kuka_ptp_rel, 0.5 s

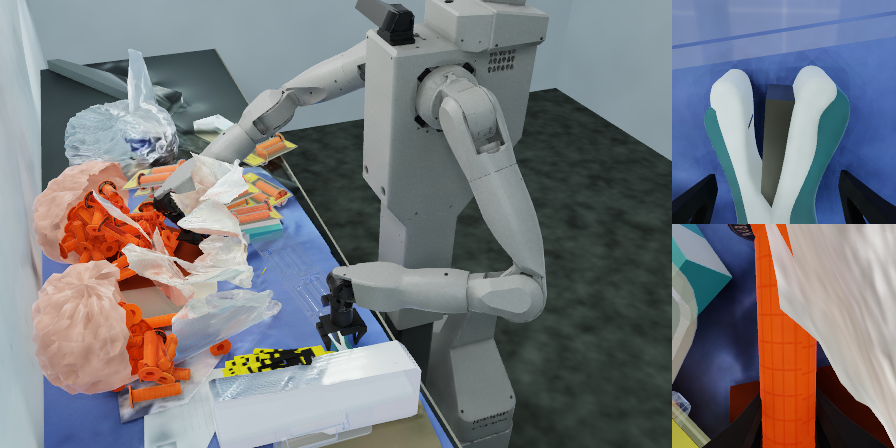R joints -53 -36 82 44 9 36 89, 562 -366 22, -50 -1 -87, 61 70 -37, 28. L joints -12 39 -28 -112 -58 37 80, 309 215 23, -1 0 -100, -100 -2 1, 76. Torso joints -170. Base. Head 0 66. Camera 763 1452 1316, -28 -78 -56, -94 33 0

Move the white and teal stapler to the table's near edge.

R: PTP_REL {A1 0.00, A2 -0.47, A3 0.00, A4 4.77, A5 -0.43, A6 -4.32, A7 0.45}
R: GRIP(16.3)
L: PTP_REL {A1 -0.11, A2 -0.01, A3 0.05, A4 -0.08, A5 -0.11, A6 -0.02, A7 0.13}
L: GRIP(36.0)
